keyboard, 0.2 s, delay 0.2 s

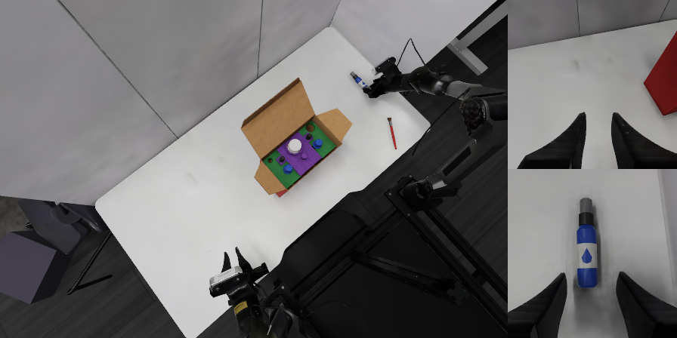R 466 911 514, -30 86 41, 81 0 59, 48. L -51 689 -92, -29 64 71, 92 -2 39, 24. Camera 948, 1 98 20, 100 -1 0

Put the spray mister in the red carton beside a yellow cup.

R> a2 f5 w3 x1 L> x1
